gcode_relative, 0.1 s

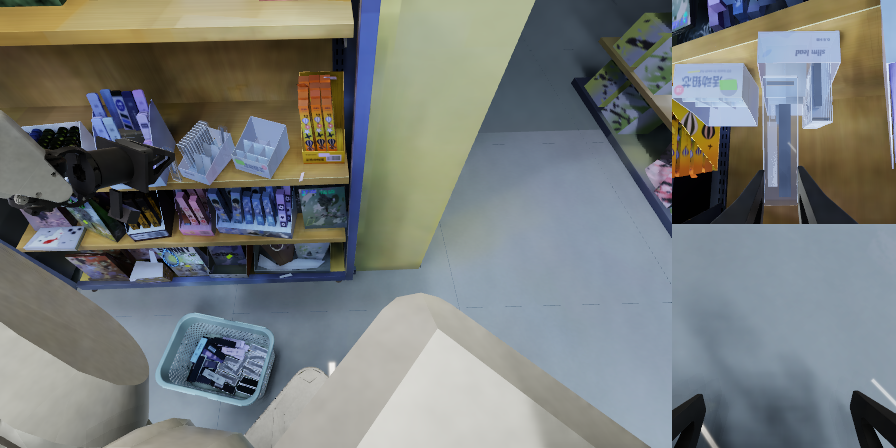R 473 -328 52, 77 -6 -63, 3 -99 13, 89. L 231 611 703, 79 23 -57, -29 96 -1, 20. Base. Head 40 58. Camera 106 86 1156, 41 35 -84, 65 -76 0

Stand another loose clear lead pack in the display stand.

T1 G91 G1 X0.0 Y0.0 Z0.0 A0.0 B0.0 C0.0 S88.9
T2 G91 G1 X9.3 Y3.0 Z0.1 A0.0 B0.2 C-0.3 S8.2
